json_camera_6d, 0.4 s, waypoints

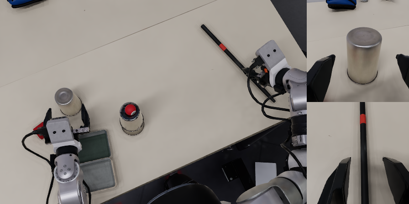R 258 -97 957, -48 -35 81, 78 -60 20, 40. L -217 21 904, -14 -84 53, 99 -15 3, 77. Camera 939, 0 -29 -96
{"right": {"position": [0.258, -0.097, 0.957], "rotation": [-0.414, -0.721, -0.556, 0.776, -0.599, 0.198], "gripper": 0.040}, "left": {"position": [-0.217, 0.021, 0.904], "rotation": [-0.052, -0.527, -0.848, 0.988, -0.150, 0.033], "gripper": 0.077}}

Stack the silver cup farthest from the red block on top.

{"right": {"position": [0.258, -0.097, 0.957], "rotation": [-0.413, -0.721, -0.557, 0.777, -0.598, 0.198], "gripper": 0.040}, "left": {"position": [-0.223, -0.006, 0.926], "rotation": [-0.050, -0.537, -0.842, 0.987, -0.157, 0.042], "gripper": 0.070}}
